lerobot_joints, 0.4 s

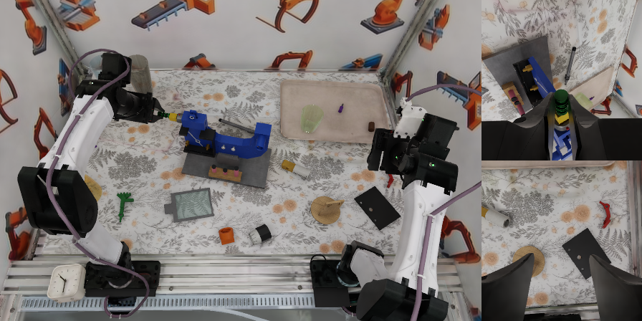R joints -22 55 61 -52 -13 -13, 240 -374 232, 70 -6 -71, -9 -100 -1, 63. L joints -6 93 85 -52 4 -83, 398 219 207, 48 -13 -86, 85 -18 50, 14. Camera -172 7 954, 49 -2 -87, -1 -100 2
{"right_j1.pos": -22.3, "right_j2.pos": 54.6, "right_j3.pos": 60.6, "right_j4.pos": -52.2, "right_j5.pos": -12.6, "right_j6.pos": -12.6, "right_grip.pos": 66, "left_j1.pos": -5.9, "left_j2.pos": 93.2, "left_j3.pos": 85.3, "left_j4.pos": -52.2, "left_j5.pos": 3.6, "left_j6.pos": -83.1, "left_grip.pos": 15}

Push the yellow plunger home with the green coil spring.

{"right_j1.pos": -22.3, "right_j2.pos": 54.6, "right_j3.pos": 60.6, "right_j4.pos": -52.2, "right_j5.pos": -12.6, "right_j6.pos": -12.6, "right_grip.pos": 65, "left_j1.pos": -8.4, "left_j2.pos": 92.5, "left_j3.pos": 84.3, "left_j4.pos": -51.6, "left_j5.pos": 2.2, "left_j6.pos": -85.8, "left_grip.pos": 0}
